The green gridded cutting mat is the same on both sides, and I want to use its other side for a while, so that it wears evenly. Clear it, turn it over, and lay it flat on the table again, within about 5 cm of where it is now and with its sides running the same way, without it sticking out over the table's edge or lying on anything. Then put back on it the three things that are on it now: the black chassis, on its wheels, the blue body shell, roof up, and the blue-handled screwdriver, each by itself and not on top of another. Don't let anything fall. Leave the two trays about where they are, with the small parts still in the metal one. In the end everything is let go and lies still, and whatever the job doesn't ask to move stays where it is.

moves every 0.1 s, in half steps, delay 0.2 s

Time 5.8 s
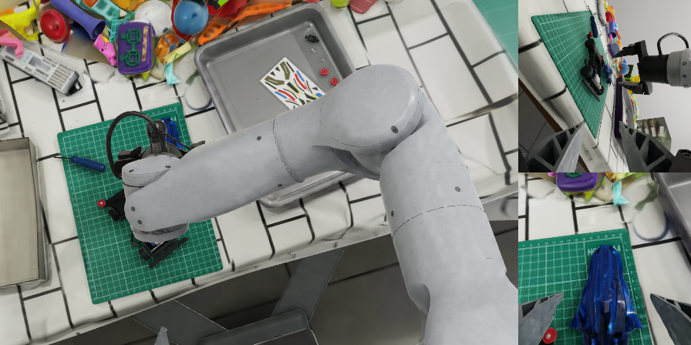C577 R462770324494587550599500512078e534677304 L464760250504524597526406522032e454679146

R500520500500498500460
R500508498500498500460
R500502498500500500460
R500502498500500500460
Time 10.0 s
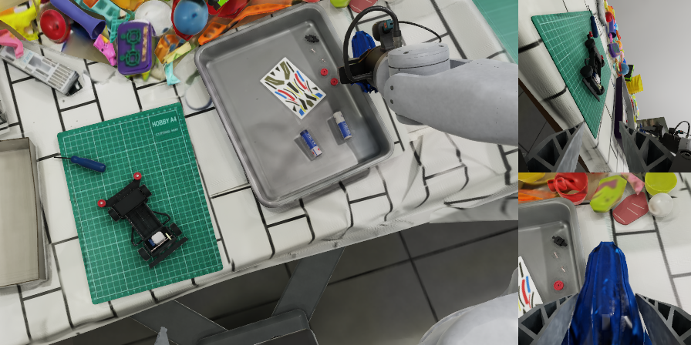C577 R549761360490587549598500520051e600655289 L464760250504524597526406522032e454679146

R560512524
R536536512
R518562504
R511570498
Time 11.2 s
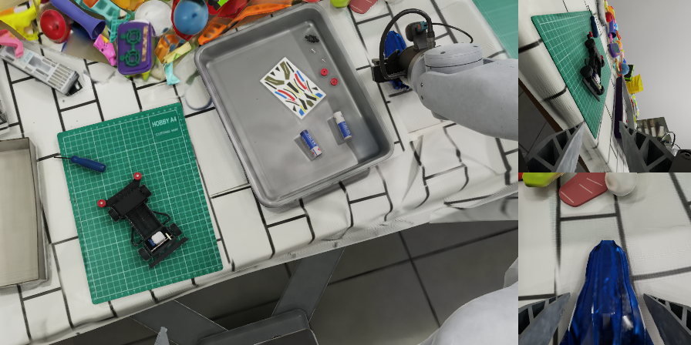C577 R561775365490587549598500520067e597659290 L464760250504524597526406522032e454679146

hold
R500474500
R500446500
R478428489
R456426476
R463456481
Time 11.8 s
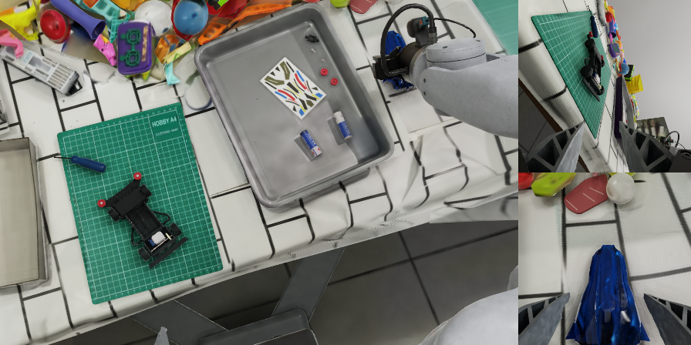C577 R560767363491587549598499519067e600657288 L464760250504524597526406522032e454679146

R486484497
hold
hold
hold
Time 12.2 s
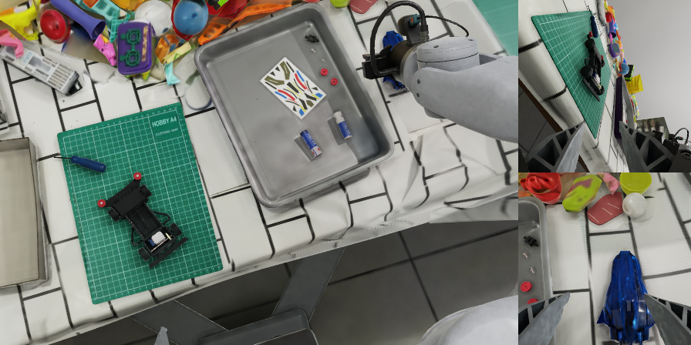C577 R555762361490587549598500520067e602655286 L464760250504524597526406522032e454679146

R475498484498496500500
R450496466496494499500
R435498459496490499500
R433498460496490499500
R434498458496490499500
R432498458496490499500
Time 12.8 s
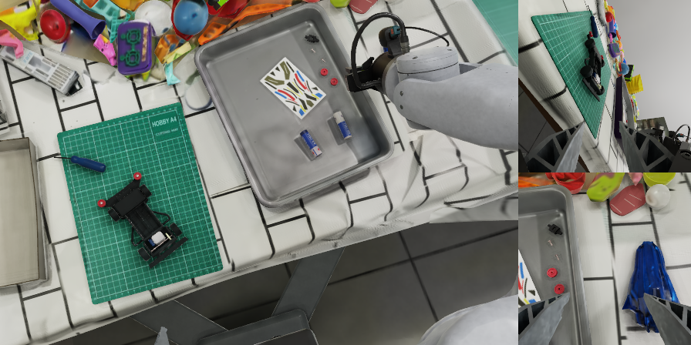C577 R545762354490588546597499524067e600655288 L464760250504524597526406522032e454679146

R434498458496492499500
R432498458496490499500
R434500456496490499500
R434500456496490499500
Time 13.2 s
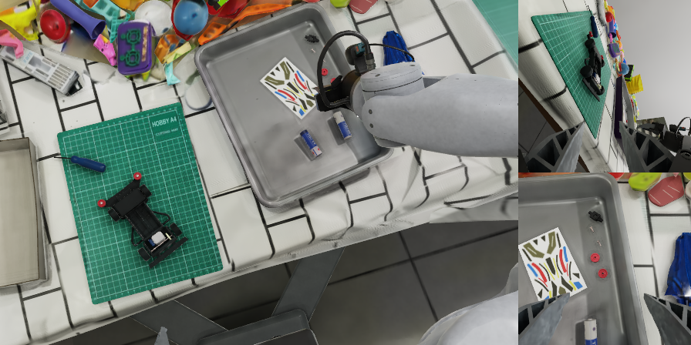C577 R534761347488589544596498529067e597655291 L464760250504524597526406522032e454679146

R432500456494490499500
R432498456494490499500
R432498456496490499500
R432500456496490499500
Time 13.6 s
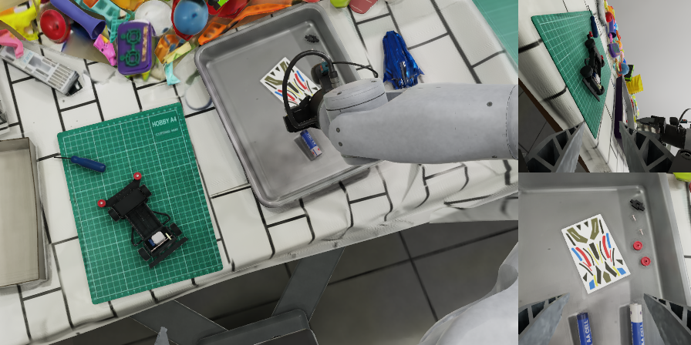C577 R520761337487591539594498535067e590656297 L464760250504524597526406522032e454679146

R434500456496490499500
R434500456496490499500
R432500454496490499500
R432498454496490499500
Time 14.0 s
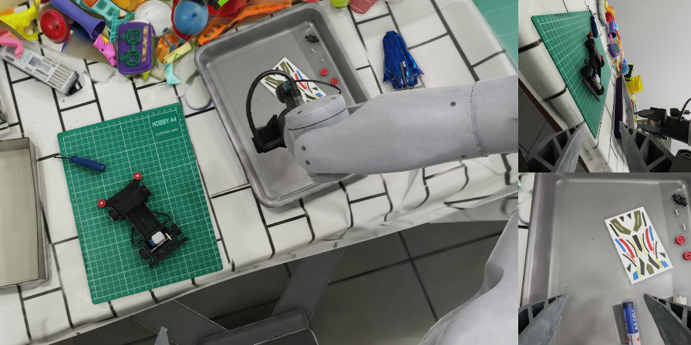C577 R508761329487592536592498540067e582658301 L464760250504524597526406522032e454679146

R434498455494490501500
R432500454494490501500
R434500456496492499500
R434500458496492499500
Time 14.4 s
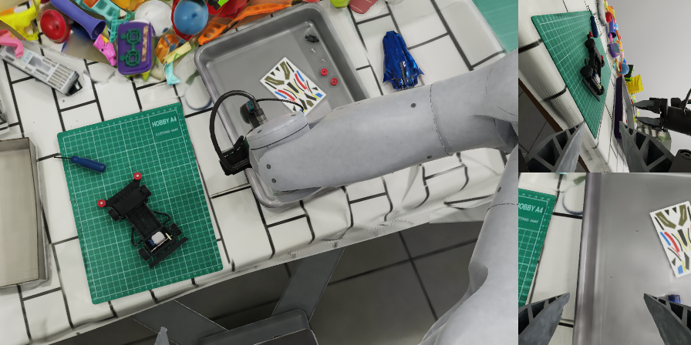C577 R496760320485594532589499545067e572660305 L464760250504524597526406522032e454679146

R434500456496490499500
R435498459496490499500
R436498457496490499505
R436500457497490497505e442524503
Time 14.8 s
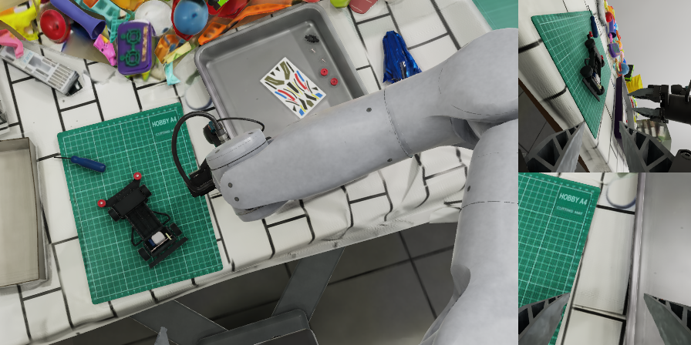C577 R485760313485594529587499550067e563663308 L464760250504524597526406522032e454679146

R434500456496492499500e441524499
R434500455496492499500
R436500455496490499500
R440500458496490499500
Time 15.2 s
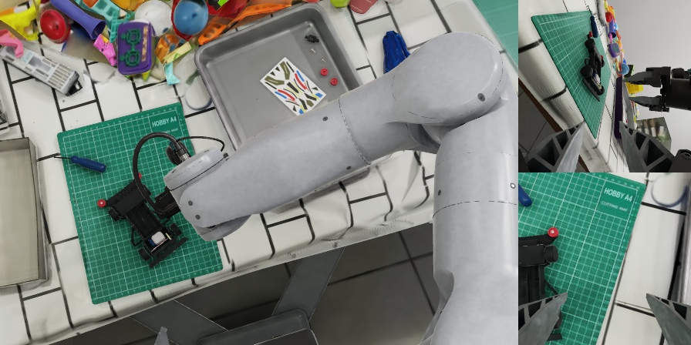C577 R471760304485595526584499555071e550666308 L464760250504524597526406522032e454679146

R461500473
R466498478498496500500
R468500480
R470500479498496500500
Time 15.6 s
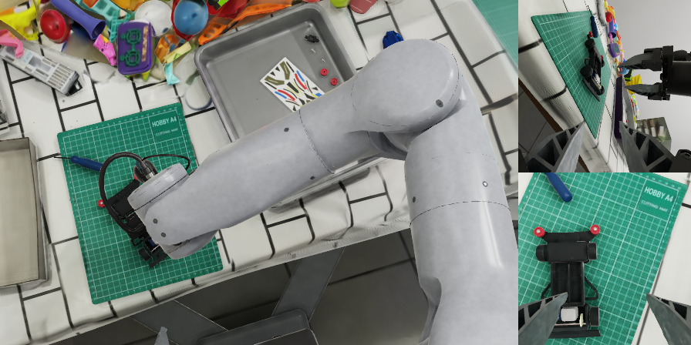C577 R463760298484596523581499558071e542668308 L464760250504524597526406522032e454679146

R475500482
R480500487498496500500
R482500488
R486500491
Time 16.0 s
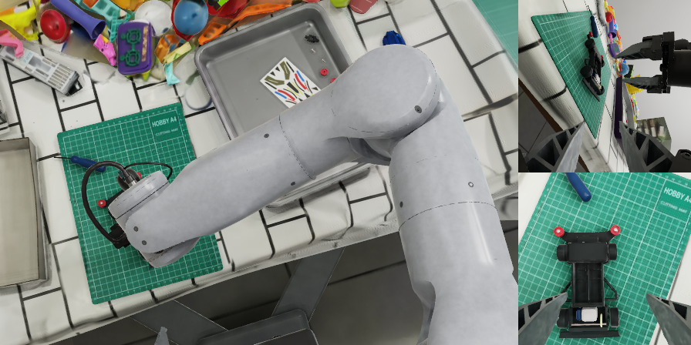C577 R458760295484596522580499560071e537669307 L464760250504524597526406522032e454679146

R488500491
R490500492
R490500492498498500500
R489500493
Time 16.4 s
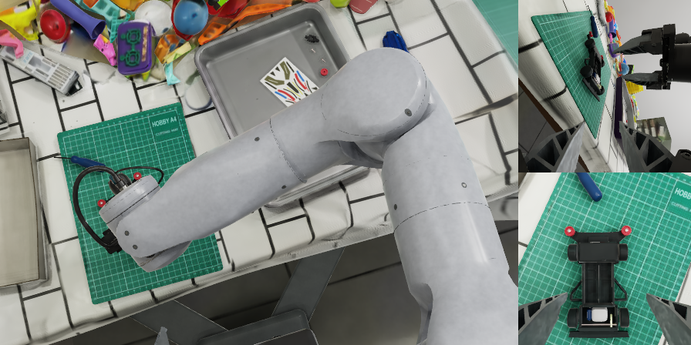C577 R455760293484596521579500561071e534670306 L464760250504524597526406522032e454679146

R491500496
R495500497
hold
hold
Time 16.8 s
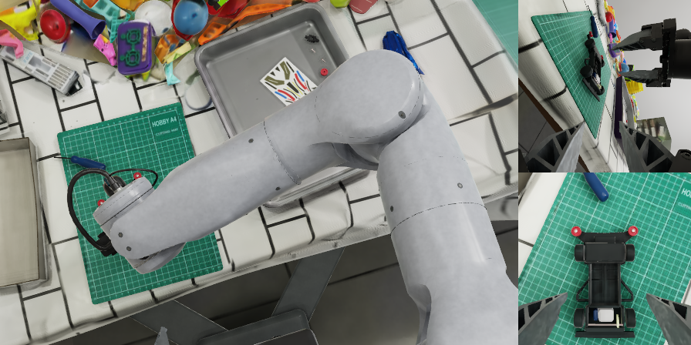C577 R454760293484597520579500561071e533670306 L464760250504524597526406522032e454679146

hold
R492528506
R486556515500496500500
R488570518
R493546511
R497532503
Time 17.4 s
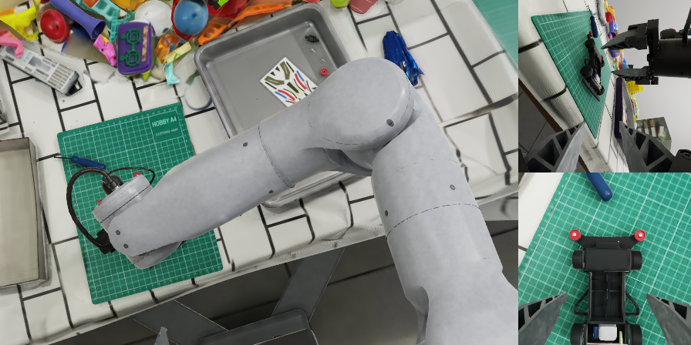C577 R451768295483597520578500563071e531673304 L464760250504524597526406522032e454679146

R496530501
R500520500500500500460
R500508498500498500460
R500502500500498500460
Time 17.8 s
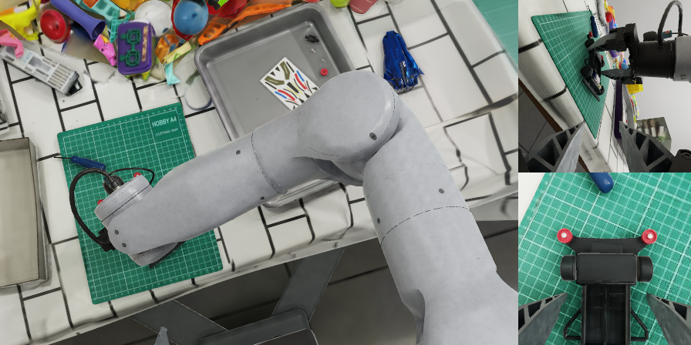C577 R451774296484597520578500563064e529676303 L464760250504524597526406522032e454679146

R502502502500500500460
R502502502500500500460
R502500502500500500460
R502474502
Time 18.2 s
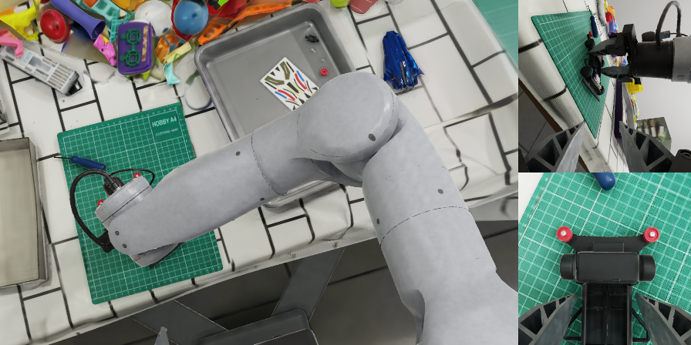C577 R450774296484597520578500563052e529676302 L464760250504524597526406522032e454679146

R502448502
R524430510
R551428518
R539456519
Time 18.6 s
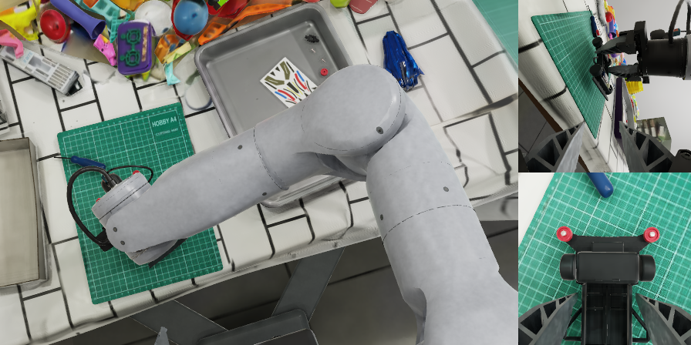C577 R452766295484597519577500563052e531673304 L464760250504524597526406522032e454679146

R511484513
hold
hold
hold
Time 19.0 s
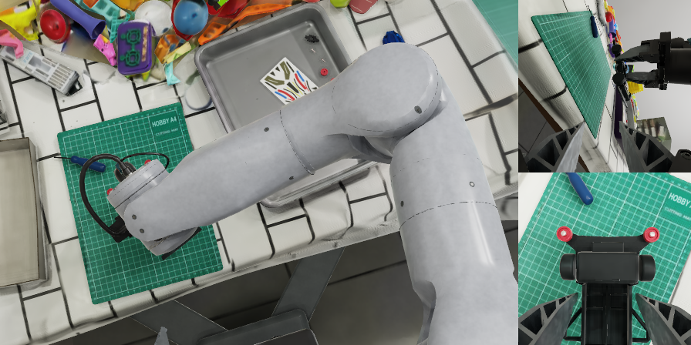C577 R457761298484597520578500563052e539668307 L464760250504524597526406522032e454679146

R529498507
R558498515500502500490
R574500525
R546500516
R548500515502504500490
R560500517
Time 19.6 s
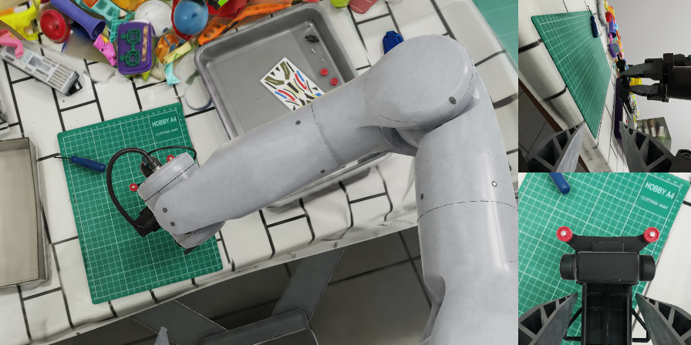C577 R467760300484597520578500562052e547666308 L464760250504524597526406522032e454679146

R575502523
R546500516
R546498514500504498490
R560498516
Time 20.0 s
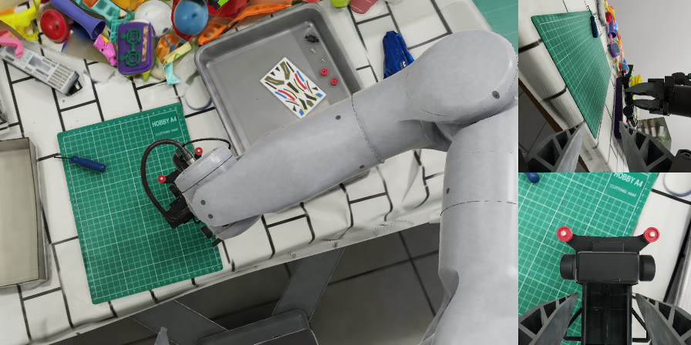C577 R479761303484597520579500561052e559664308 L464760250504524597526406522032e454679146

R575500521
R548500515
R546500514500504500490
R558500517
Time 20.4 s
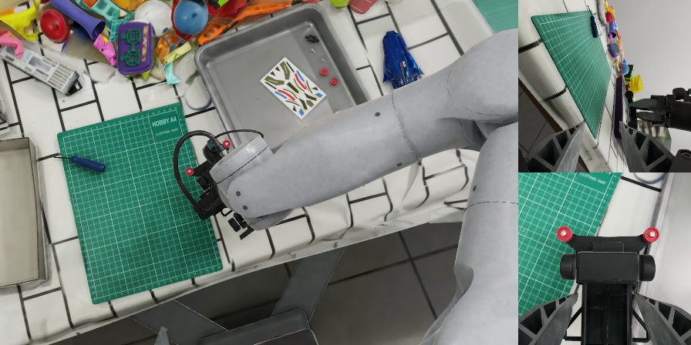C577 R490760306485597521580500560052e569661306 L464760250504524597526406522032e454679146

R575500521500504500490
R548498515
R548500513
R560500516500502500490
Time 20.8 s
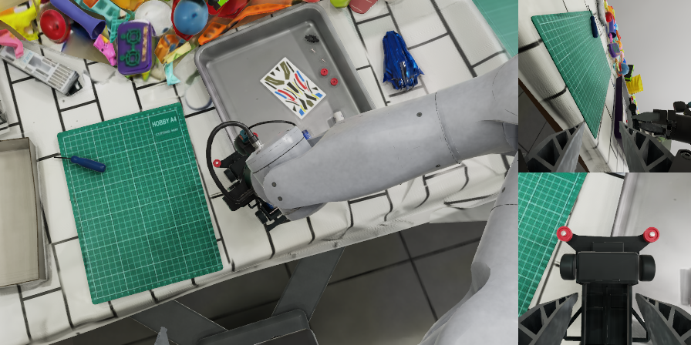C577 R500760309484597521580500560052e578659303 L464760250504524597526406522032e454679146

R575500521
R546498514
R546498514500504498490
R558500515
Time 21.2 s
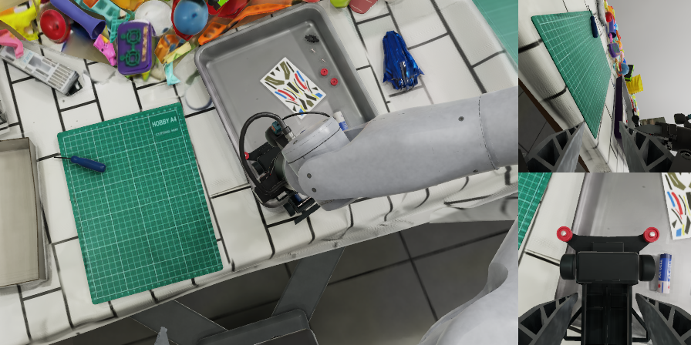C577 R512760312485597521581500558052e589656298 L464760250504524597526406522032e454679146

R575500521500504500490
R546500512
R546498514
R558498517500502500490
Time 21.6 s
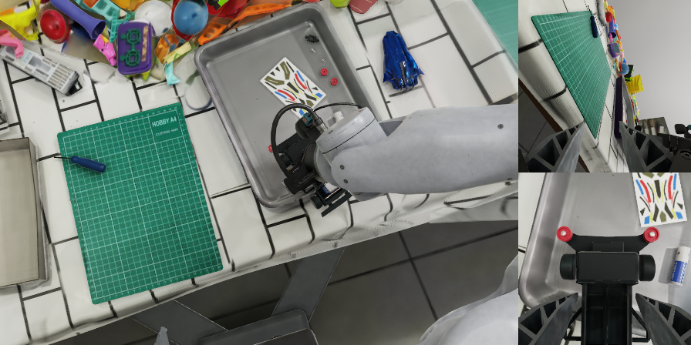C577 R522760315485597521581500558052e596654292 L464760250504524597526406522032e454679146

R577500521500506500490
R550500515
R550500515500506498490
R560500517
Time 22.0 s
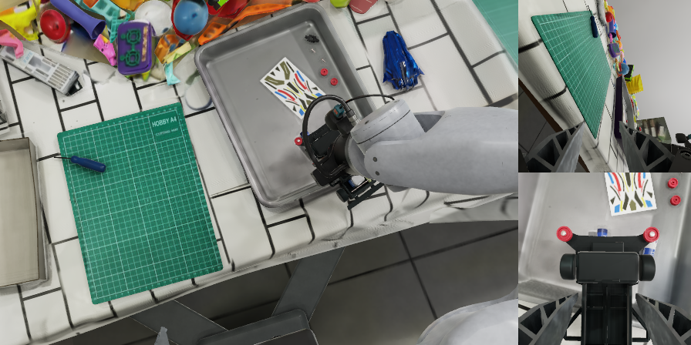C577 R532760317485597521582501557052e604653284 L464760250504524597526406522032e454679146

R575500523
R548500515502506500490
R548500515502506500490
R562500518
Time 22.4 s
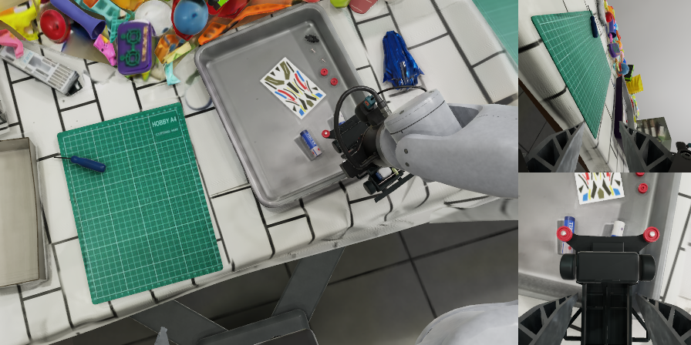C577 R543760320485597521583500556052e609652277 L464760250504524597526406522032e454679146

R579500524500506498490
R548500515500506498490
R546500512
R560500516
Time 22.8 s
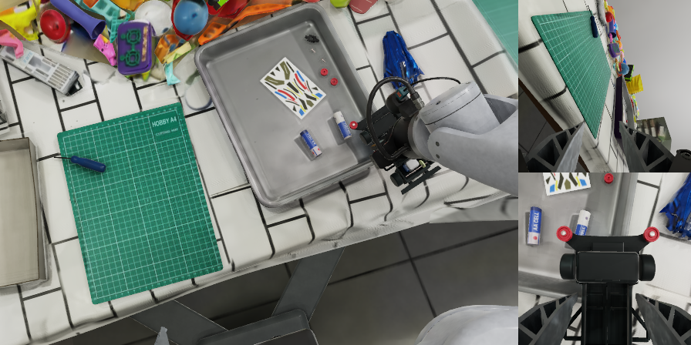C577 R555760324486597522584500554052e614653269 L464760250504524597526406522032e454679146

R579500522500506500490
R577504523500508500490
R575510523502506498490
R558510517
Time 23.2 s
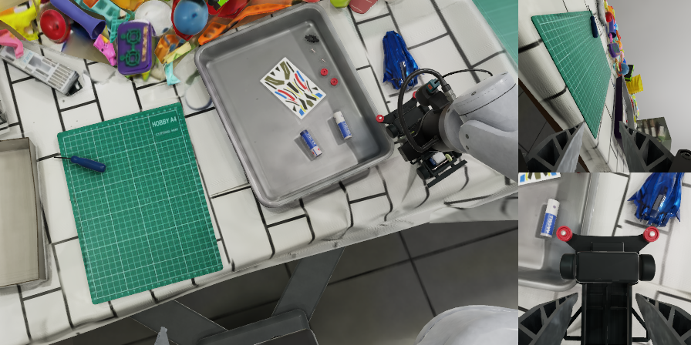C577 R568761327486597521584501554052e616653264 L464760250504524597526406522032e454679146

R535536508
R520562504
R515568497
R509548496
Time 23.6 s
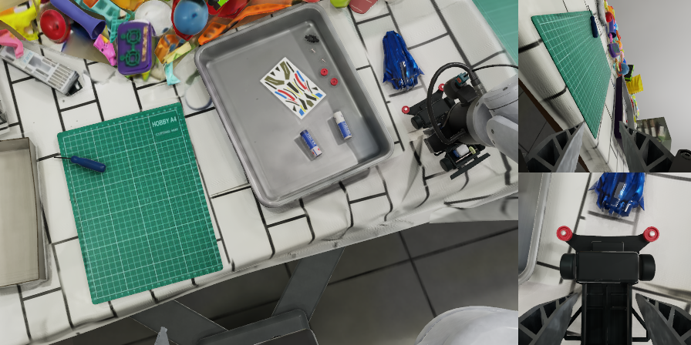C577 R576767330486596523585500552052e615653264 L464760250504524597526406522032e454679146

R503532495
R500518498498500500517
R500508498498500500517
R500502500500500500514
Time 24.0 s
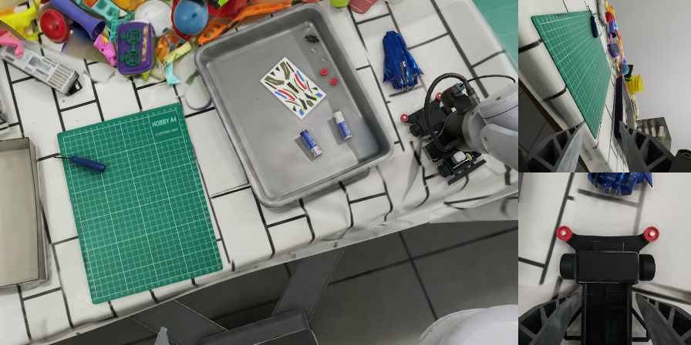C577 R577774330486597522585500552053e613654270 L464760250504524597526406522032e454679146

hold
hold
hold
hold
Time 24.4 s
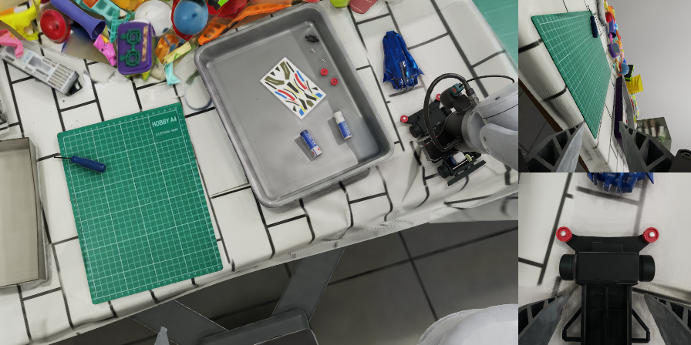C577 R577774330486597522585500552067e613654270 L464760250504524597526406522032e454679146

R500474500
R500446500
R472430504
R444428502
R456456502
R483484504
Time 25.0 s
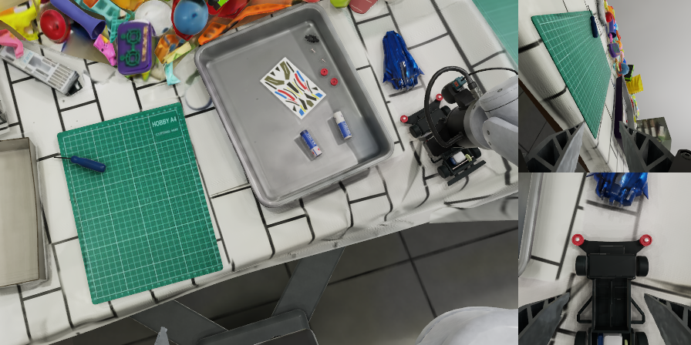C577 R572763329488597521586500552067e615653264 L464760250504524597526406522032e454679146

hold
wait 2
R470498497502496500500
R440498493502492502500
R422500491501486504500
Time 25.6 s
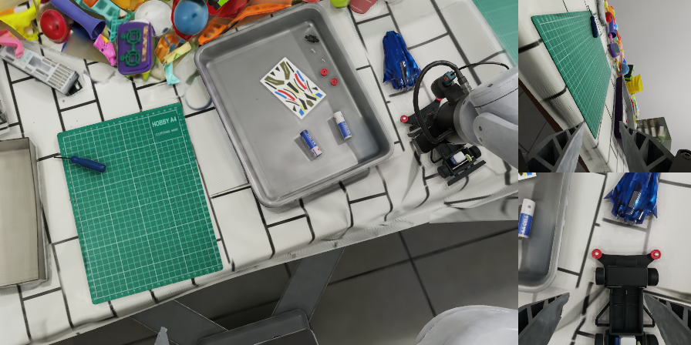C577 R569761329487597522585500552067e616653264 L464760250504524597526406522032e454679146

R452502493500490502500
R452502493500492502495
R438502492502490502495
R423502489502486502500
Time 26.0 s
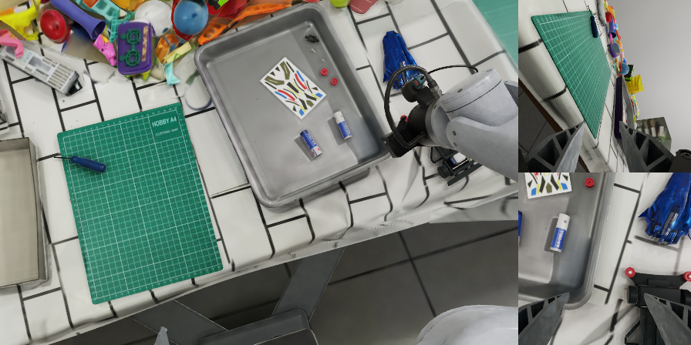C577 R557761328483596522582501557066e613652270 L464760250504524597526406522032e454679146

R452500493502492500500
R450500495502492502500
R436500494502490502500
R422500491502486502500
